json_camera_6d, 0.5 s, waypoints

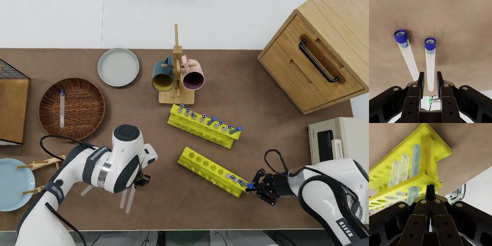R 242 248 769, -64 34 69, 34 93 -15, 0. L -204 245 817, -14 64 76, 97 24 -2, 22. Camera 897, 2 -16 -99
{"right": {"position": [0.242, 0.248, 0.769], "rotation": [0.694, -0.136, 0.707, 0.337, 0.929, -0.153], "gripper": 0.000}, "left": {"position": [-0.204, 0.245, 0.817], "rotation": [0.194, -0.731, 0.655, 0.971, 0.240, -0.019], "gripper": 0.022}}

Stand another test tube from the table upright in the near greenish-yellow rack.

{"right": {"position": [0.244, 0.256, 0.780], "rotation": [0.698, -0.144, 0.701, 0.344, 0.927, -0.152], "gripper": 0.000}, "left": {"position": [-0.203, 0.249, 0.855], "rotation": [0.189, -0.714, 0.674, 0.970, 0.241, -0.017], "gripper": 0.022}}
